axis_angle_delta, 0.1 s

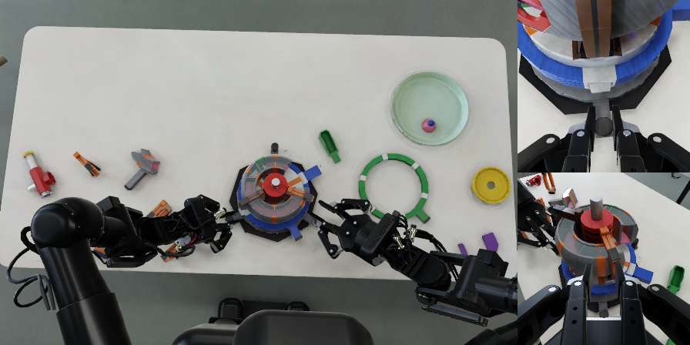R 318 -88 182, 49 71 -50, 83 -56 0, 28. L 311 102 45, 28 -60 -75, -90 -43 1, 19. Camera 140 29 1358, 21 1 -98, 5 -100 0

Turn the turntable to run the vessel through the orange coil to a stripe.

right position: 0.1 -0.2 0.1; rotation: -0.53 -0.23 -0.81 0.4; gripper: 2.9
left position: 1.2 1.0 0.0; rotation: 0.04 -0.45 0.89 1.1; gripper: 1.7
